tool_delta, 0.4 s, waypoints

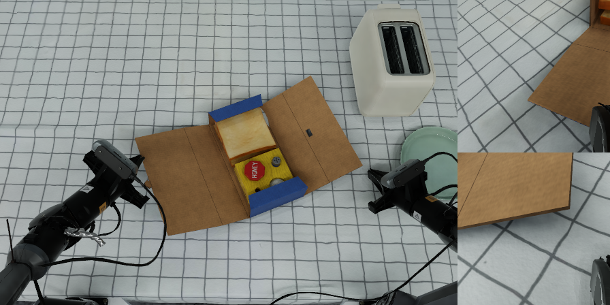R 324 829 301, -43 56 70, 85 0 53, 0. L -188 743 299, 39 55 74, 77 25 -59, 0. Camera 857, 0 92 39, 100 0 0

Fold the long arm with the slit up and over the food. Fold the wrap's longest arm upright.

R500500500500500500500 L424508504483493478500
